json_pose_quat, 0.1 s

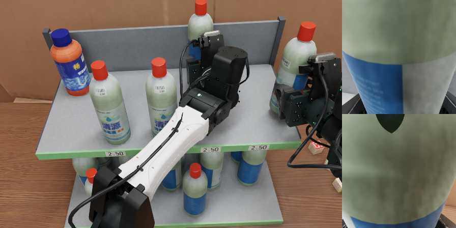R 456 -207 364, 94 25 -24, 25 -97 -2, 58. L 604 -25 329, 96 22 -18, 23 -97 0, 57. Camera -9 8 793, 67 6 -74, 4 -100 -5
{"right": {"position": [0.456, -0.207, 0.364], "rotation": [0.084, -0.780, -0.094, -0.613], "gripper": 0.058}, "left": {"position": [0.604, -0.025, 0.329], "rotation": [0.073, -0.762, -0.090, -0.637], "gripper": 0.057}}

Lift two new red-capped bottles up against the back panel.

{"right": {"position": [0.482, -0.204, 0.414], "rotation": [0.079, -0.739, -0.103, -0.661], "gripper": 0.017}, "left": {"position": [0.602, -0.031, 0.318], "rotation": [0.073, -0.766, -0.077, -0.634], "gripper": 0.023}}
